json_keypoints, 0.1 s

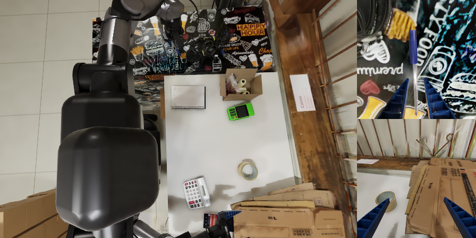R 434 -321 218, 93 23 -28, 24 -97 -1, 101. L 193 627 29, 2 -8 -100, -91 -41 1, 28. Camera 190 3 1000, 1 16 -99, 100 -6 0
{"right": {"points": [322.0, -349.1, 251.9, 419.4, -262.5, 219.2, 448.2, -380.0, 217.5]}, "left": {"points": [190.2, 636.5, 148.9, 171.3, 617.1, 29.6, 214.7, 636.7, 29.1]}}

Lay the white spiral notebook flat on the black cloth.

{"right": {"points": [320.2, -352.3, 253.7, 412.4, -262.7, 215.0, 446.7, -378.0, 216.9]}, "left": {"points": [189.9, 636.6, 155.9, 170.9, 617.1, 36.5, 214.9, 637.0, 36.0]}}
